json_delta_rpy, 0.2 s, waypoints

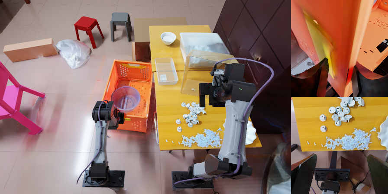R 276 -273 812, 51 0 -86, 2 -100 1, 87. L 475 190 272, 66 -7 -75, 74 -8 67, 36. Camera -114 28 1449, 55 -1 -84, 1 -100 2

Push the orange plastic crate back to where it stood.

{"right": {"position": {"x": -0.1, "y": 0.1, "z": 0.0}}, "left": {"position": {"x": -33.5, "y": -0.2, "z": 0.9}, "rotation": {"roll": 0.2, "pitch": 1.0, "yaw": -1.9}, "grip": 0.00}}
